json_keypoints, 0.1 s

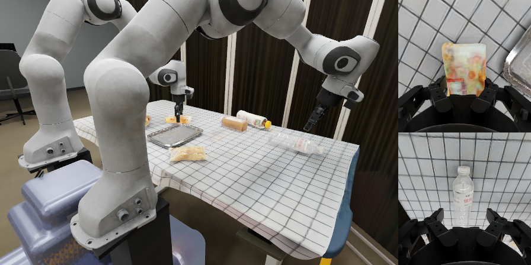R 635 -554 123, 0 32 -95, -100 2 0, 85. L 584 130 17, 0 0 -100, -84 -54 0, 71. Camera -227 -675 411, 72 58 -39, 63 -78 0
{"right": {"points": [635.1, -592.8, 236.5, 687.9, -555.4, 122.6, 583.0, -553.4, 122.9]}, "left": {"points": [584.2, 130.4, 136.6, 546.0, 106.0, 16.6, 622.7, 154.9, 16.6]}}

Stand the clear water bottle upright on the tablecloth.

{"right": {"points": [648.0, -603.2, 215.4, 700.7, -562.1, 102.8, 595.8, -561.2, 102.8]}, "left": {"points": [581.8, 130.2, 152.7, 543.4, 105.7, 32.7, 620.1, 154.6, 32.7]}}
